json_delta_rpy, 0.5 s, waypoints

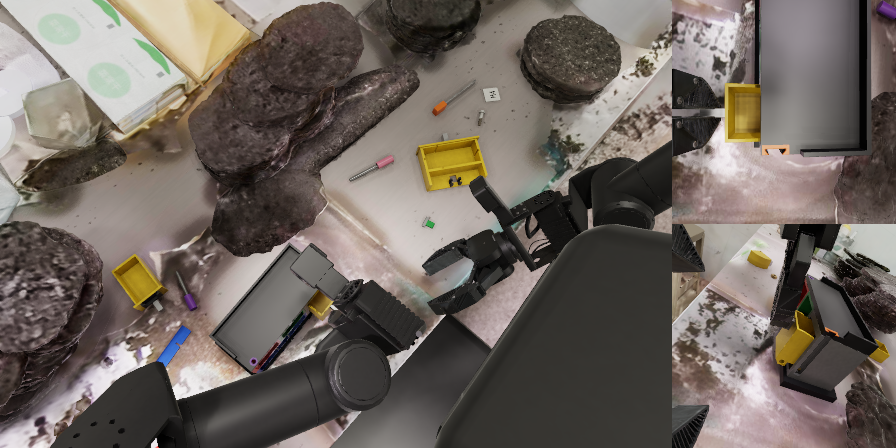R 185 -146 97, 32 82 -47, 44 -57 -69, 107. L 257 -26 90, 25 2 -97, 9 -100 0, 8. Camera 178 68 946, 22 -23 -95, -72 -69 0

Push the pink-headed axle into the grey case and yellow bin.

{"right": {"position": {"x": -0.1, "y": 0.2, "z": 0.0}, "grip": 1.00}, "left": {"position": {"x": 18.0, "y": 2.3, "z": -0.5}, "rotation": {"roll": -0.1, "pitch": -0.1, "yaw": 0.1}, "grip": 0.00}}
